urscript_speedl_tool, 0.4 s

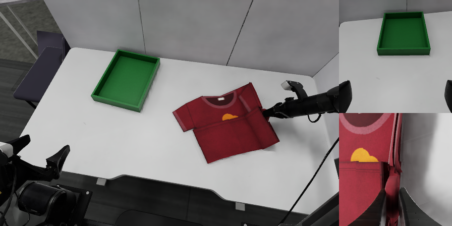R 368 625 340, -52 82 25, 85 46 25, 12. L -304 447 153, 18 50 85, 97 5 -24, 100. Camera 708, 0 88 48, 100 0 0

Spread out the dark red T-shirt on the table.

speedl(in_tool([0.002, -0.001, -0.002, -0.01, 0.01, -0.01]), a=5) # right
rq_move(255) # right
speedl(in_tool([0.000, 0.000, 0.000, 0.00, 0.00, 0.00]), a=5) # left
rq_move(11) # left
